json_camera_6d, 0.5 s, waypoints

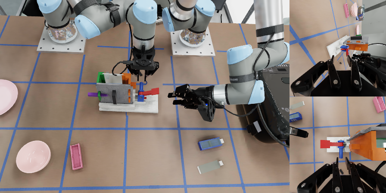R -14 -81 823, -6 61 79, -100 -5 -5, 27. L 119 10 788, -82 8 57, -50 -59 -63, 50. Camera 823, 7 -47 -88
{"right": {"position": [-0.014, -0.081, 0.823], "rotation": [-0.007, 0.790, -0.613, -0.998, -0.045, -0.046], "gripper": 0.027}, "left": {"position": [0.119, 0.010, 0.788], "rotation": [-0.291, 0.801, -0.524, -0.496, -0.594, -0.633], "gripper": 0.050}}

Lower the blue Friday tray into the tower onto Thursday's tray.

{"right": {"position": [-0.013, -0.083, 0.820], "rotation": [-0.010, 0.787, -0.617, -0.998, -0.048, -0.046], "gripper": 0.028}, "left": {"position": [0.226, 0.116, 0.774], "rotation": [-0.766, 0.456, -0.453, -0.547, -0.832, 0.086], "gripper": 0.056}}
